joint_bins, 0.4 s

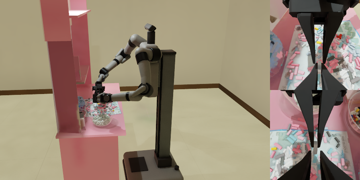R joints -30 52 -56 -104 13 6 -43, 444 -35 118, 3 74 -67, 100 2 7, 14. L joints -4 42 -31 -106 10 -4 -54, 443 -7 123, 5 -93 -37, -100 -2 -6, 5. Torso joints 659. Base. Camera 441 1813 850, -15 -93 -34, -99 16 0

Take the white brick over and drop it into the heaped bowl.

128 140 128 125 130 121 126 37 128 156 140 120 142 122 125 0 128 128 128 128
